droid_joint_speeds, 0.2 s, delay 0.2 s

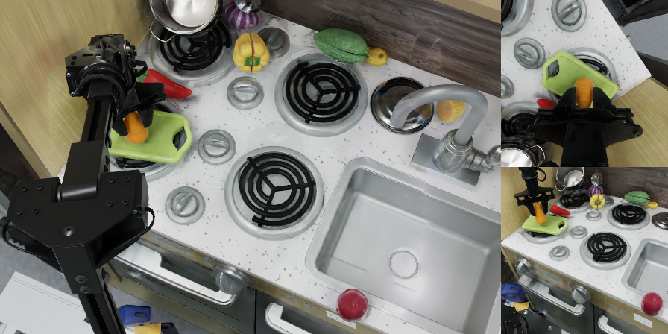R joints 32 19 9 2 61 -19, 295 195 79, -1 0 -100, -78 63 1, 22. Camera -5 -132 850, 37 19 -91, 45 -89 0

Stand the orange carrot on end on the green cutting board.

[0.04, 0.05, 0.02, 0.00, -0.06, 0.03, 1.00]
